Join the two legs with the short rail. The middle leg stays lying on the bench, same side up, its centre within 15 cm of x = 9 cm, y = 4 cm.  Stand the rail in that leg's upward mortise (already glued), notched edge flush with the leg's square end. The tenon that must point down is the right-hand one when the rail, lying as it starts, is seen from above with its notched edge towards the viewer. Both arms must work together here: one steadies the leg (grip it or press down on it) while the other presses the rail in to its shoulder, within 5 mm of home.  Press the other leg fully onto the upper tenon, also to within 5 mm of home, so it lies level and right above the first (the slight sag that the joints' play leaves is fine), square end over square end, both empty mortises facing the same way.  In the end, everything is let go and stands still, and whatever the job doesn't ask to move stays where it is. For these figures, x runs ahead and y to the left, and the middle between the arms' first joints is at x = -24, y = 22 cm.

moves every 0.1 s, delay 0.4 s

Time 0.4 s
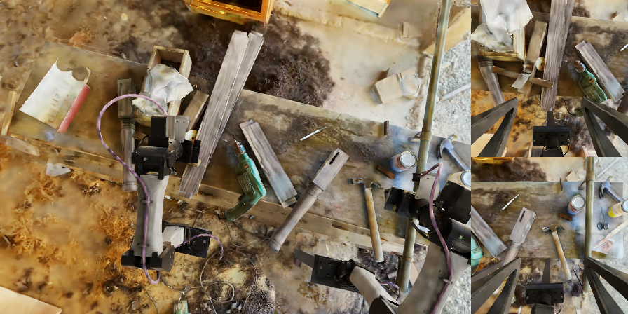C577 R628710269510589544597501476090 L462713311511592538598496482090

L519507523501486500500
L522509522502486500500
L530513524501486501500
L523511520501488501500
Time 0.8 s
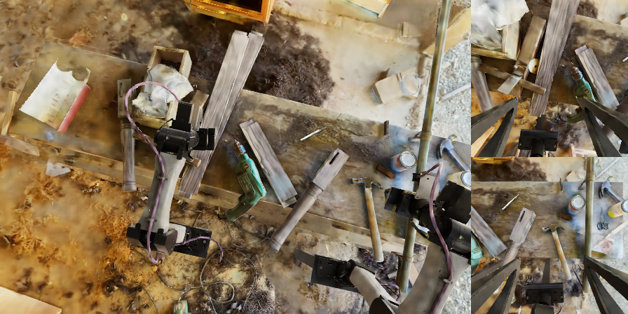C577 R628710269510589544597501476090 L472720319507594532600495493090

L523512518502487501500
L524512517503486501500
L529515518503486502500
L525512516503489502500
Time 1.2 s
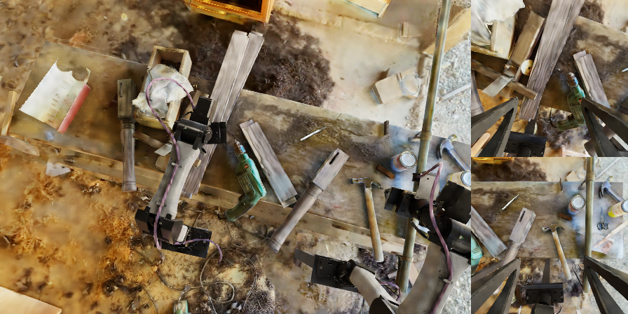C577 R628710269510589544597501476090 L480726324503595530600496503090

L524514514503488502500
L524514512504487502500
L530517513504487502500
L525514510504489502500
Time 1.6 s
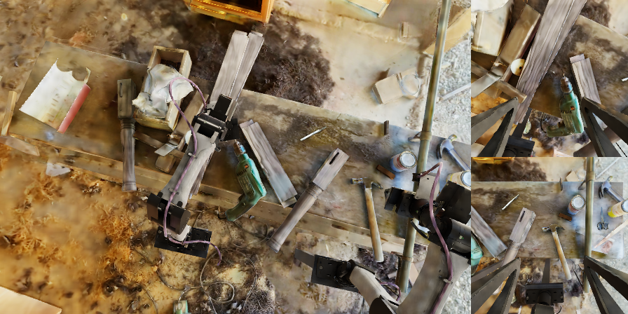C577 R628710269510589544597501476090 L489732328499596529599498512090

L525516509504489502500
L525516507505488502500
L530519508506488503500
L524516506505490503500
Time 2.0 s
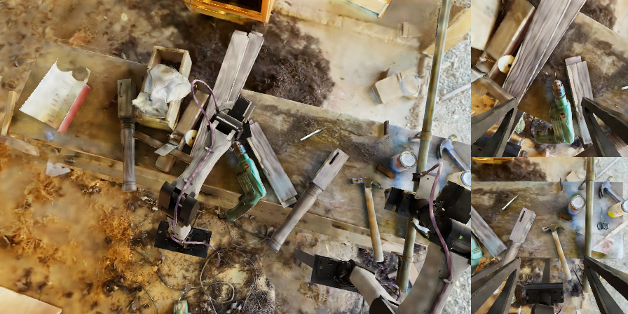C577 R628710269510589544597501476090 L498739329495596528598500520090

L524517504505490503500
L524517503506489502500
L526519503507489502500
L523517502506491503500
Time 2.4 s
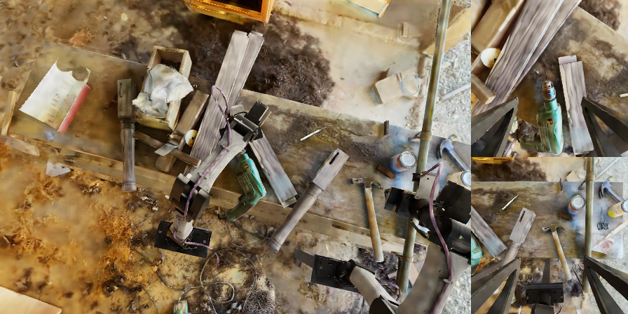C577 R628710269510589544597501476090 L508746330491595529596501527090

L519515501505492503500
L515510503506492502500
L512508503506492502500
L510508502505493502500
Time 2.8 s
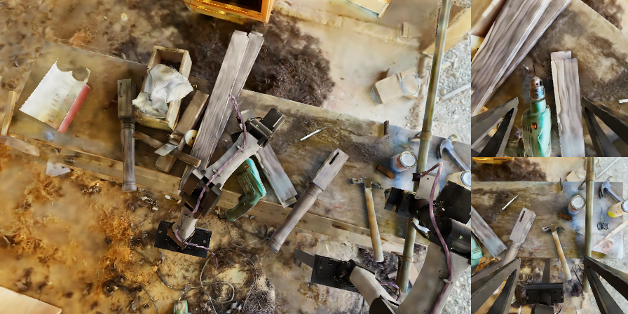C577 R628710269510589544597501476090 L516753328487594531594502533090

L508507503504495502500
L506506503504495503500
L505504503504496503500
L504503503504497503500
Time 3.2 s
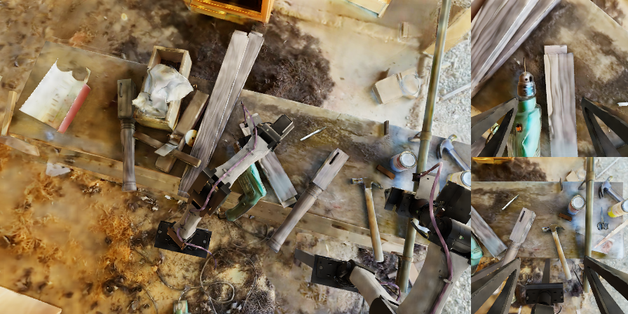C577 R628710269510589544597501476090 L522758327485593533592502538090

L504504501503497503500
L504504502503497503500
L503504502503497503500
L501502502502498503500
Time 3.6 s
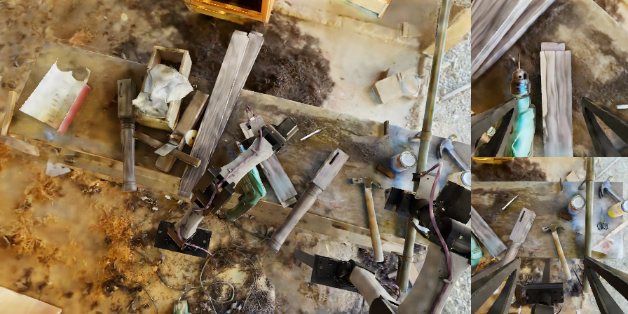C577 R628710269510589544597501476090 L524760327484593534591501541090

L499501503502498503500
L498500504502498503500
L498500503502498503500
L497500503502499503500
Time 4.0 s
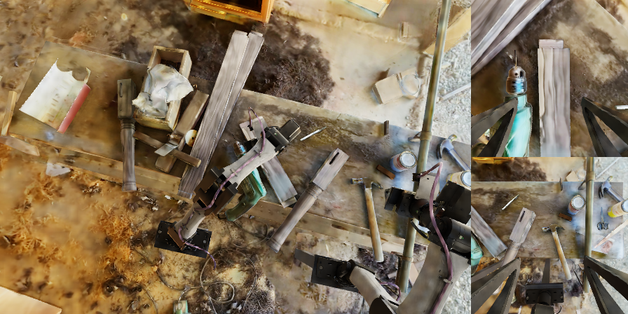C577 R628710269510589544597501476090 L526761326483592534591501542090

L497500503502499503500
L497500503502499503500
L497500502502499503500
L497500502502499503500
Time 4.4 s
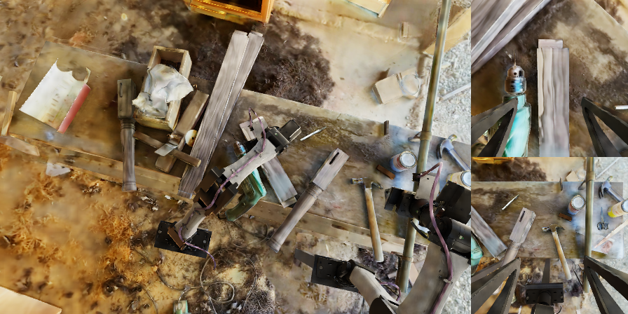C577 R628710269510589544597501476090 L527761327483592535590500543090

L496500502501499503500
L496501502501499504500
L496501502501499504500
L496500502501499504500
L497500502502499503500
L497500502502499503500
L497500502502499503500
L496501502501499504500
L496501502501499504500
L497501501501499503500
L498500501
L498500501
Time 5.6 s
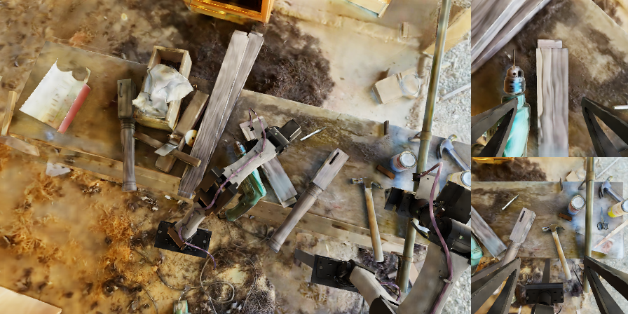C577 R628710269510589544597501476090 L527761327484592535590500543090

L498500501
L498500501
L498500501
L498500501
L499509503
L500518504
L502530506
L501536506
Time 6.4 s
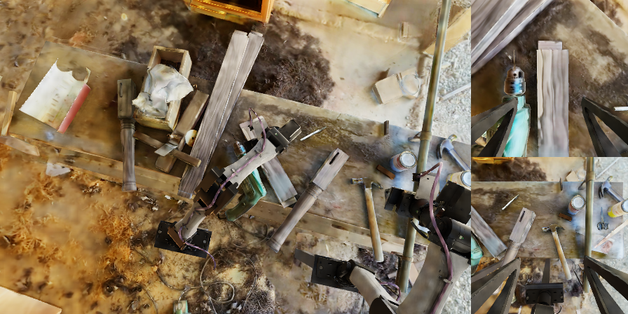C577 R628710269510589544597501476090 L527761327483592536590500543090

L500537505
L499532504
L499525504
L498520503
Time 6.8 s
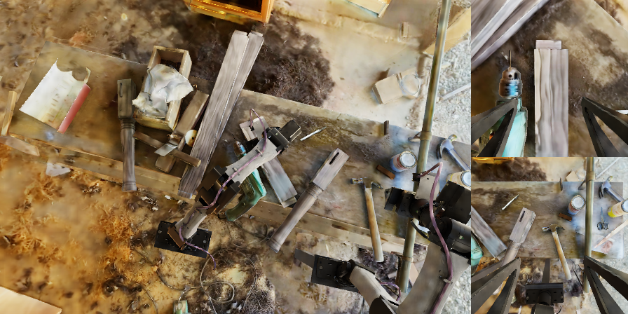C577 R628710269510589544597501476090 L527765328482592536590500543090

L498518502
L496515501
L495515500
L495515499
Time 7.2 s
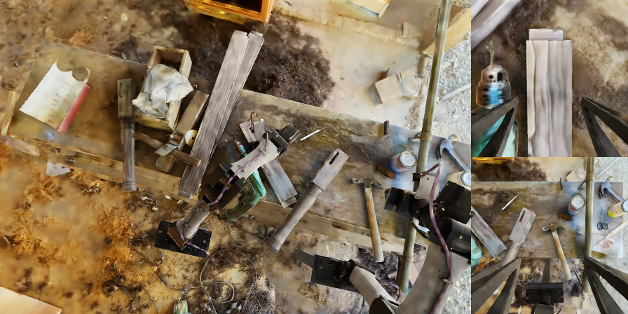C577 R628710269510589544597501476090 L528774329482592536590500543090

L495516499499500503500
L495517499499500503500
L494515498499500503500
L493512498499500503500
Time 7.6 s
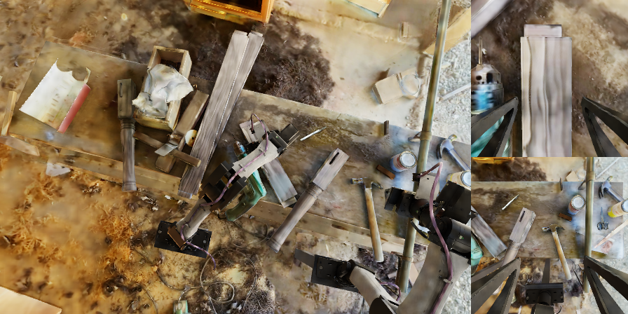C577 R628710269510589544597501476090 L529776330483591537590499543090

L494510499499500503500
L494508499
L494508499499500503500
L494507498499500503500
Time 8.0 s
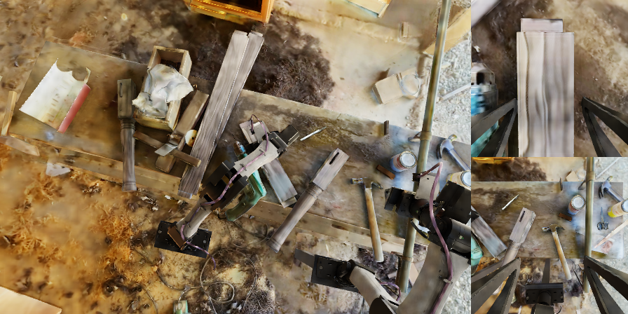C577 R628710269510589544597501476090 L529779330483591537590499543090

L494507498499500503500
L494507498499500503500
L494507498499500503500
L493507498499500503500
L494507498499500503500
L496506499
L497503500
L498502500
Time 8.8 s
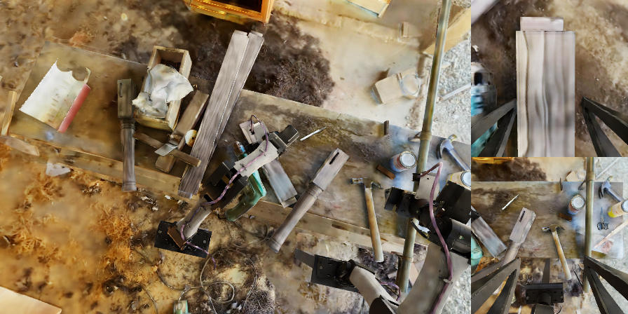C577 R628710269510589544597501476090 L529780330483591537590500543090

L498501500
hold
hold
hold
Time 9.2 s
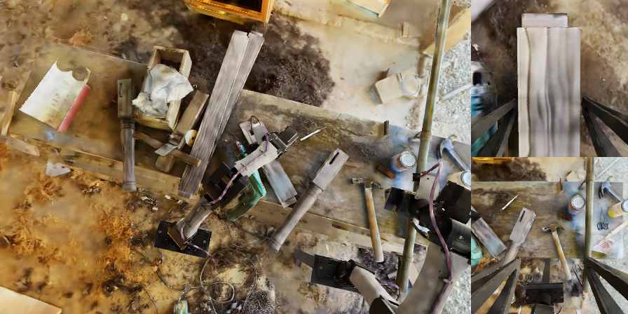C577 R628710269510589544597501476090 L528781329481591536590501543090

hold
L499501500500500501460
L499501500500500500460
L499501500500500500460
L499501500500500500460
L499501499499500501460
R500500500500500500470 L498500501
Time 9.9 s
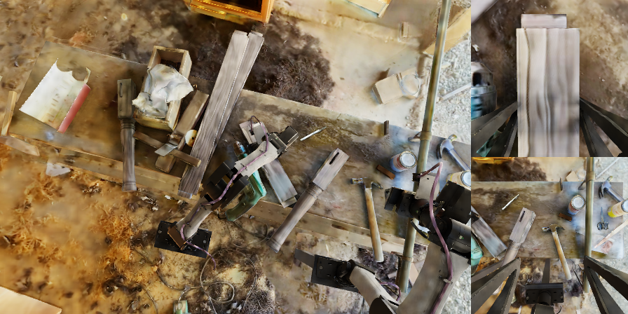C577 R628710269510589544597501476090 L528781329481591537590501544076

R500500500500500500470 L498498503500500500490
R500500500500500500484 L499494508
L498491512501500498490
L498489514
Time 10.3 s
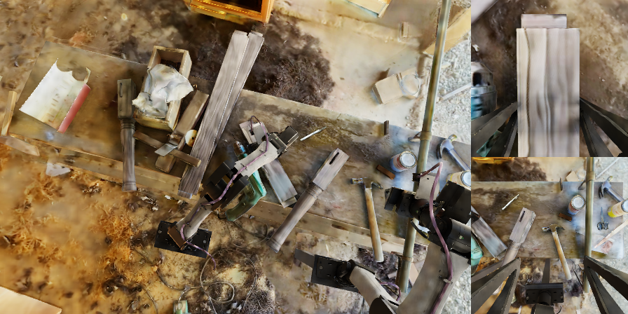C577 R628710269510589544597501476076 L528781329481591537590501544076

L498488515
L497479515
L497471514
L497457513
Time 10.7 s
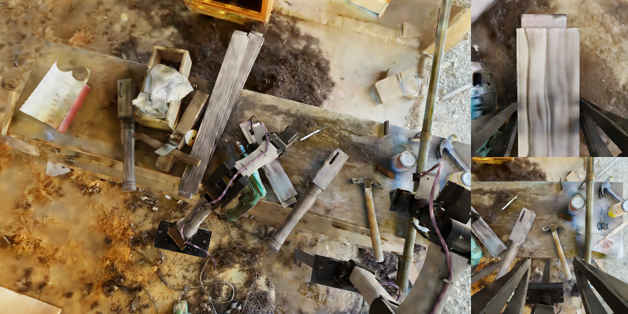C577 R628710269510589544597501476060 L528781330481591537590501543076

L498444512501501498490
L500445511
L499441509501500497490
L497438507500499496490
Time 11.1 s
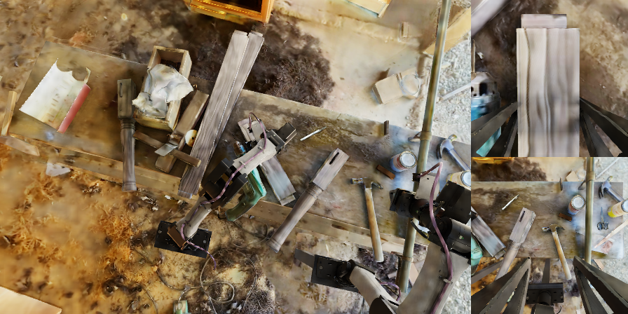C577 R628710269510589544597501476060 L526780332480591536590503544076

L498441505498496490490
L501450503496494485490
R499500500 L503462498493492479490
R498500500 L507464495491490475490
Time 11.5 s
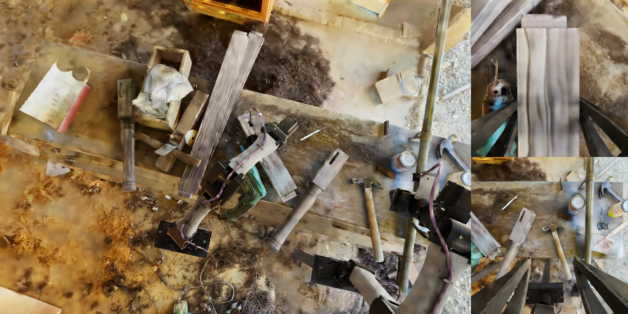C577 R628710269510589544597501476060 L526770335479591535590503544076

R488500503505501500500 L514460495492489470490
R479500505508501500500 L518453496493488468490
R467498507514502499500 L521446497494488466490
R463492510519504498500 L523441498495488465490
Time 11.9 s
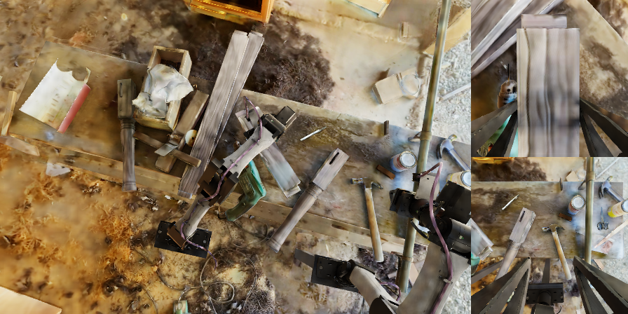C577 R628710269510589544597501476060 L524764336484594529587500549076

R475491511516506499500 L521443499498491470490
R477490514518508499500 L522441499498491470490
R475491517519509499500 L522441497496492469490
R478494513515507499500 L521445498497493472490
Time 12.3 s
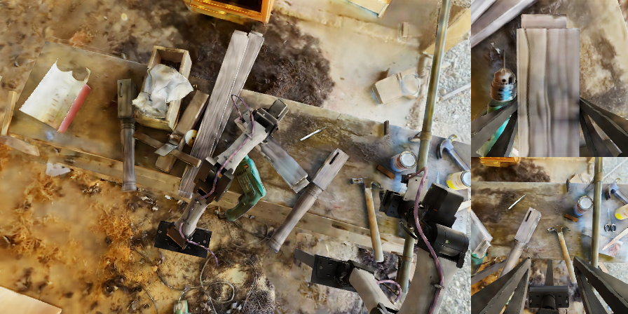C577 R619712269508587549598502480060 L525763335499599517579491560076

R478489514518508500500 L521441498497493471490
R477487516521511500500 L521436498497492469490
R479491513517508500500 L522438498498494471490
R478488514519509501500 L522432498498494468490
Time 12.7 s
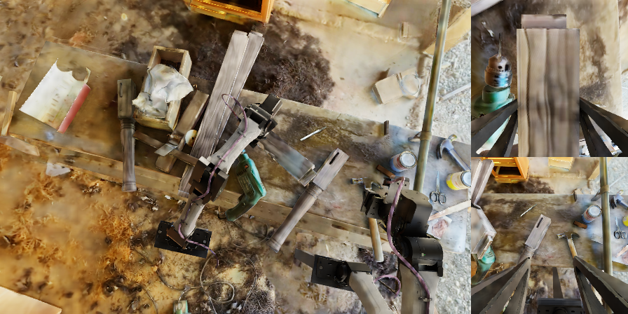C577 R607713271508580560598504481060 L527759334514598511571483568076

R479485516522512501500 L522429497496494467490
R480487513519509500500 L520435496497495470490
R478486513520510501500 L520431495496495468490
R478483515522511502500 L520425494495495466490
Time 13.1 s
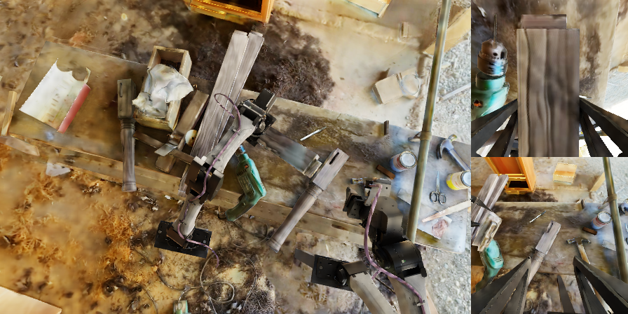C577 R597713273510571570598505481060 L528754334527596506562478575076

R481486512518509501500 L520430494497497470490
R493488511514509502500 L518436494499499474490
R490486512516510502500 L517431493499499472490
R476488512519509502500 L517422492496498467490
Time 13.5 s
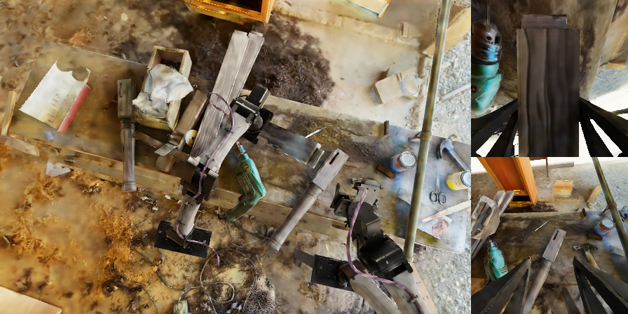C577 R588713276512560579598507479060 L529749335540591502552475582076

R478491510516506501500 L516424493498499469490
R490490508512507502500 L514429494500500473490
R489485509516508503500 L514428492500500473490
R475485510519508502500 L515425489498501470490
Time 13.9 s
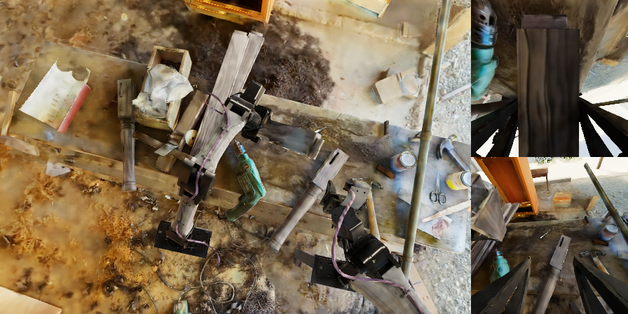C577 R581711278515550585597509477060 L530744334551586499545475586076

R477490508516506502500 L514427490499501472490
R488491507512506502500 L512430491502502475490
R488485509515507504500 L512435491503502478490
R476484512518507503500 L513438490503503479490
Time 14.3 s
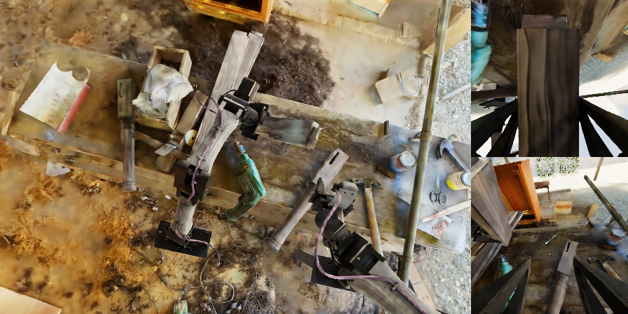C577 R574711281517541590597511477060 L530739334560580497537475589076

R474489511516506501500 L512440490504503480490
R472487514517506501500 L511441491504503481490
R473479517519506502500 L510442492505503481490
R471478517519506502500 L510443492505504482490
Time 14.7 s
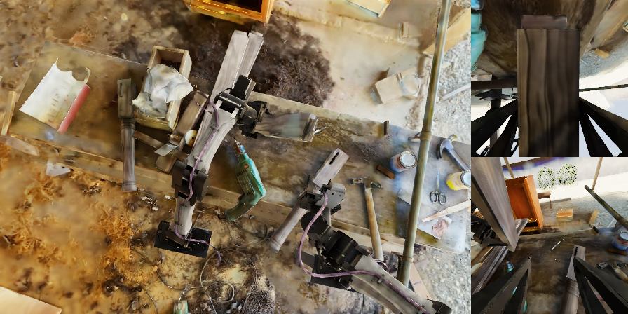C577 R566711283518531593596514477060 L531735334566575496533476591076

R468478518518505502500 L510443492506504482490
R467475518519505503500 L510443492506504482490
R468471518519505504500 L510443492506504482490
R469467517519504506500 L510443492506504482490
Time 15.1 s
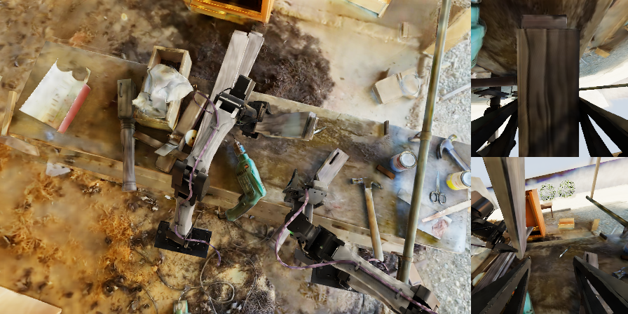C577 R556711288520518596596515477060 L531734334567574495532477592076

R474465513518504507500 L510443492506504482490
R479468510516503507500 L510443492506504482490
R483473507513503505500 L509446492505504483490
R486478505510502504500 L509455492504504485490
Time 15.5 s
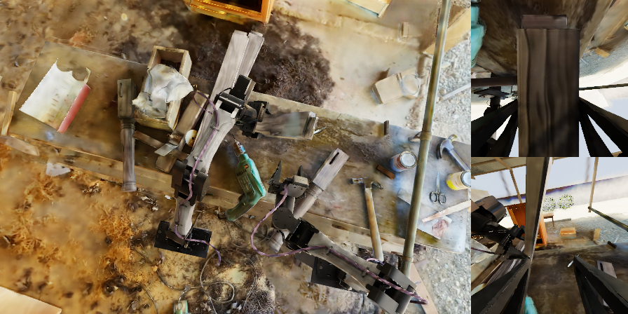C577 R545711295523504597596514477060 L531734334568574495532477592076

R489481503508501504500 L509469493502503488490
R490484502507501503500 L508481495500503491490
R490487502506501503500 L507487495499503493490
R489490503505501502500 L507489495498503494490
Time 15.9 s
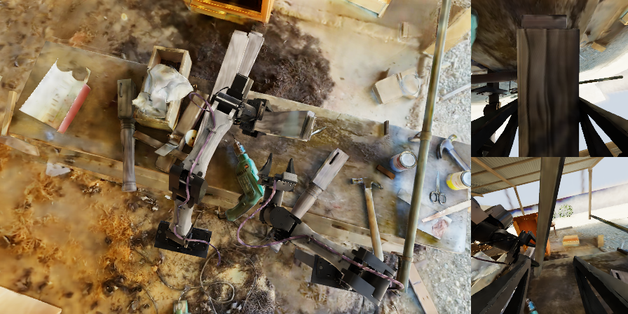C577 R538706299525492596595519477060 L532726334572569498531471591076

R488492503504500501500 L507489494498503494490
R489492503504500501500 L507489494498503494490
R490493501504500501500 L507489494498503494490
R492493500503500501500 L507489495498503494490
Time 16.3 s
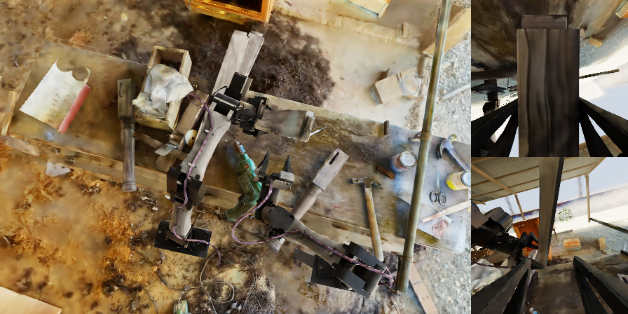C577 R535703301527487596595522477060 L532722333575566499530468590076

R494494499 L507489495498503494490
R495494499 L506489495498503494490
R495495499 L506491495498502495490
R495495500 L505492495498502495490
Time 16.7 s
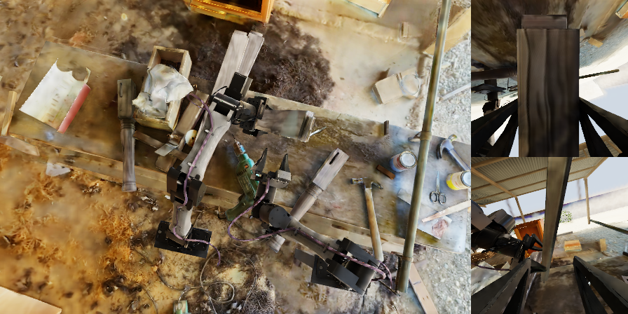C577 R534702302527484595595522476060 L532722333575566499530468590076

R494496500 L505492496498502495490
R494496500 L505493496499502496490
R494496500 L505493496499502496490
R494497500 L505493496499502496490
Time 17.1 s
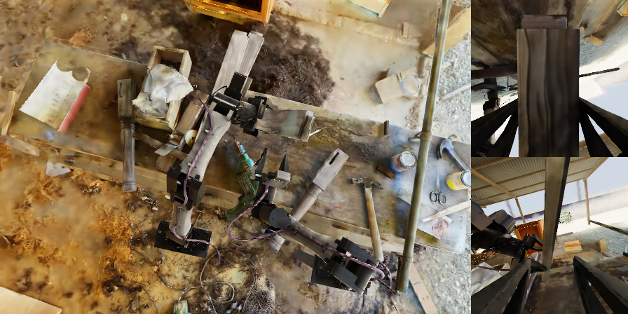C577 R534702302528484595595523476060 L533722333576565498530468590076

R494497500 L505493496499502496490
R495498499 L505493496499502496490
R496499499 L505493496499502496490
R496499500 L504493496499502496490
R497499500 L504494497499502497490
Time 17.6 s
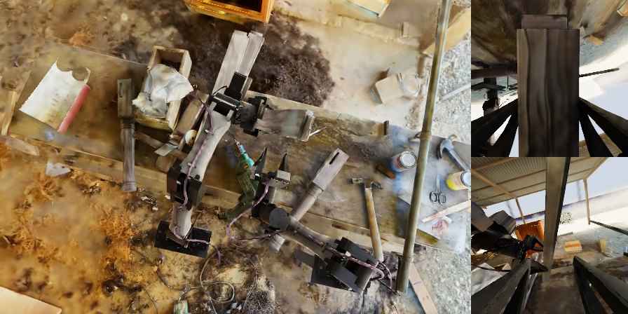C577 R533701302528483595594523477060 L533722333576565498530468590076

R497499500 L503495498
R497499500 L502496499
R497499500 L502498499
R497499500
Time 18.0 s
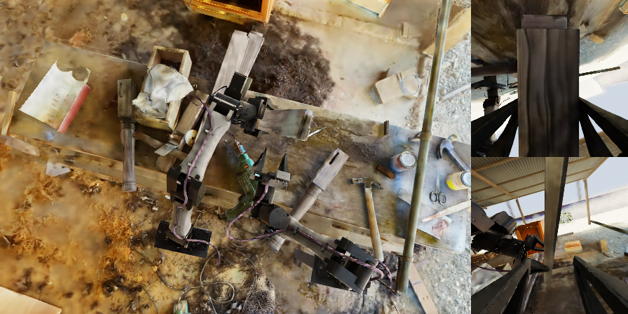C577 R533701301527483595594523477060 L533721333577564497530468590076

R497499500
R497499500
hold
hold
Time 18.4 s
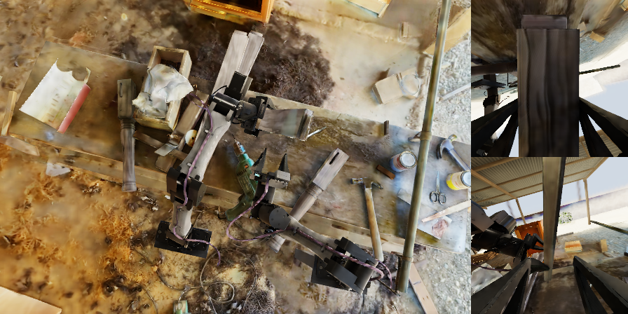C577 R533701301527483595594523477060 L534720332578563497530468590076

hold
L500503499
L500503499
L500503500
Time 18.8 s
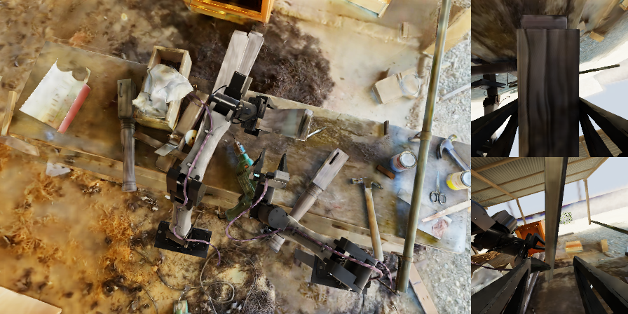C577 R532700301527483595594524477060 L534719333578562497530467590076

L500503500
L501503500
R504496507499499501500 L501503501
R507491514499499502500 L501503501
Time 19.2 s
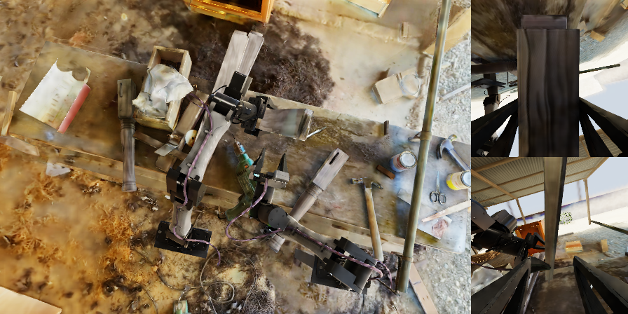C577 R532701302527483595594524477060 L534719332578562496530468590076

R511485524499498503500 L500503501
R515479528499497504500 L500504501
R516476527500497505500 L501504500
R512479522500497504500 L501504500
R507484518500496503500 L500504501
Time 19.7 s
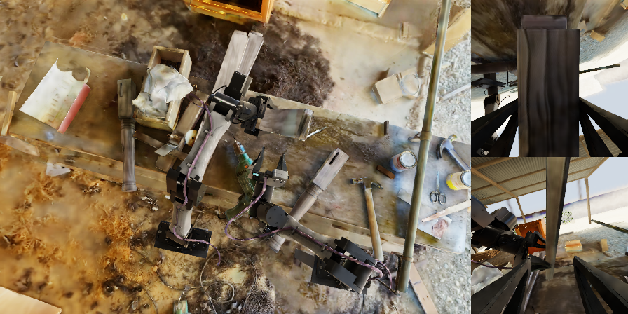C577 R532701303527484595595523477060 L534719332578562496530468590076

R506489516500497502500 L500504501
R507491514500497502500 L500504501
R506491510 L500504500
R506492509 L500504500
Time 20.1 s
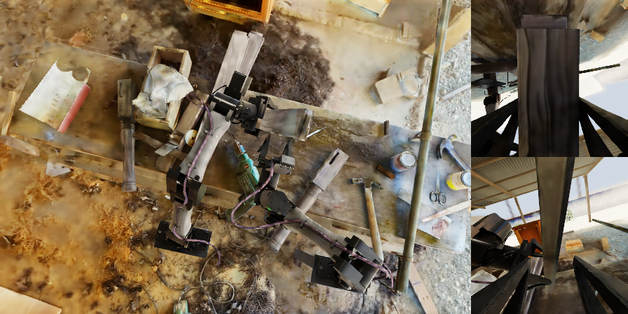C577 R535697311527486595594525477060 L534719332578562496530468590076

R506492509 L501504500
R507491510 L500504500
R507492511 L500504500
R506494509 L500504501
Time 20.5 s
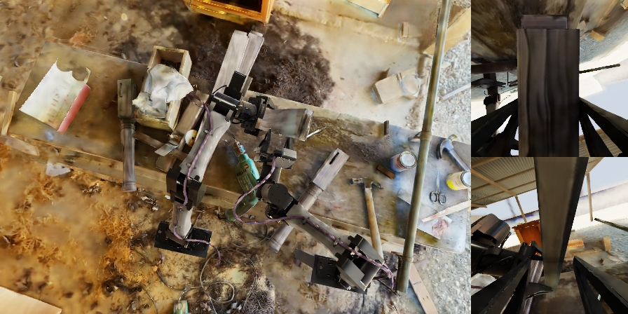C577 R536696315525487596594525478060 L534719332578562496530468590076

R505496507 L501504500
R504499505 L500504500
R504499504 L500504500
R504499504 L500504501
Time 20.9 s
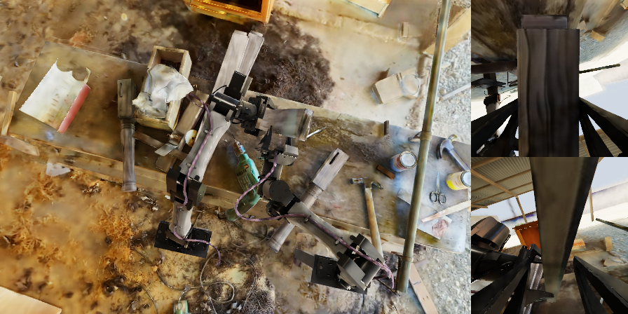C577 R537694317525487596594526479060 L534719332578562496530468590076

R504499504 L500504500
R504499504 L500504500
R504499504 L500504500
R504499504 L501504500
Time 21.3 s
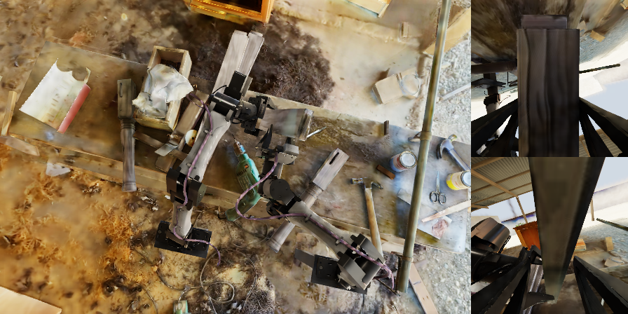C577 R537694318525487596594526479060 L534719332578562496530468590076

R504499503 L500504501
R502498502 L500504500
R501498500 L500504501
R501498500 L501504500
R501498500 L500504500
R501498500 L500504500
R501498500 L500504501
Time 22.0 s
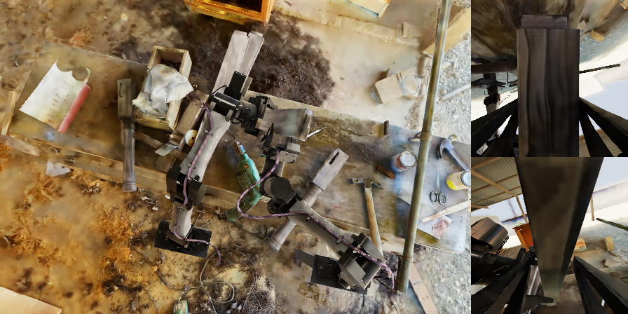C577 R538694319525487596594527479060 L534719332578562496530468590076

R501498500 L500504500
R501498500 L500504500
R501498500 L500504500
R501498499 L500504500
R501498499 L500504500
R501498499 L500504500
L501504500
L500504500
L500504501
L500504501
L500504500
L501504500
R501498499501500500460 L500504500
R501498499501500500460 L500504501
R501498499501500500460 L500503501
R500499499501500500473 L500504500
R500499499501500500473 L500504500
R501499499501500500473 L501504500
